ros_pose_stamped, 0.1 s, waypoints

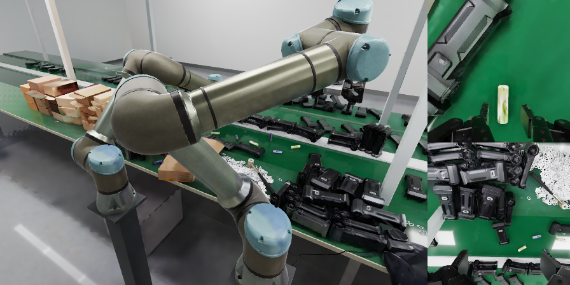R 374 -353 426, 48 2 -88, -3 100 1, 88. L 753 291 32, 0 -1 -100, 87 49 0, 42. Camera -440 -410 710, 75 45 -49, 51 -86 0
right_pose: {position: {x: 0.3743, y: -0.3525, z: 0.4259}, orientation: {x: -0.013, y: 0.969, z: 0.006, w: 0.247}}
right_gripper: {position: 0.0876}
left_pose: {position: {x: 0.7528, y: 0.2914, z: 0.0324}, orientation: {x: 0.507, y: 0.862, z: -0.003, w: 0.002}}
left_gripper: {position: 0.0421}

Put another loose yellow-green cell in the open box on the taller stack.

left_pose: {position: {x: 0.7528, y: 0.2914, z: 0.0024}, orientation: {x: 0.508, y: 0.861, z: -0.003, w: -0.001}}
